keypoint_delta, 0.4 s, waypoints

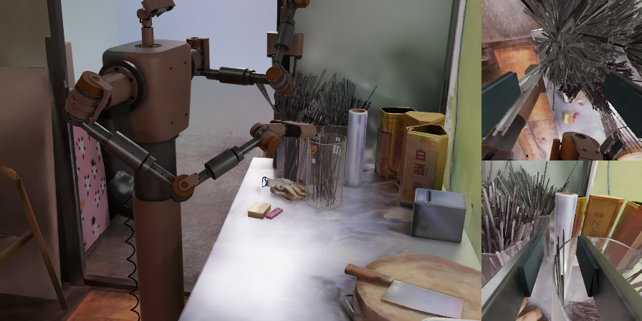R 261 574 1910, 72 18 67, 69 -6 -72, 31. L 175 438 2242, -1 100 3, 95 2 -32, 78. Camera 853, 0 34 94, 100 0 0

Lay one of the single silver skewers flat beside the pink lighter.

R502501502521498477477501522 L500500500
